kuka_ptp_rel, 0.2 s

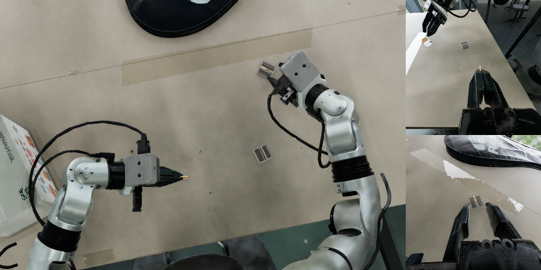R joints -34 -47 5 17 21 33 39, 388 -227 46, 71 41 -57, 54 -84 7, 30. L joints -39 44 -25 -9 -24 25 -72, 230 7 78, -18 -88 -44, -98 19 2, 1. Camera 113 -14 1008, 19 -4 -98, -23 -97 0

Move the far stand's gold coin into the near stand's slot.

R: PTP_REL {A1 -0.02, A2 -0.05, A3 0.02, A4 0.13, A5 -0.05, A6 -0.05, A7 0.08}
R: GRIP(30.6)
L: PTP_REL {A1 -0.46, A2 0.87, A3 -1.09, A4 0.15, A5 -1.22, A6 -0.58, A7 0.86}
L: GRIP(0.0)
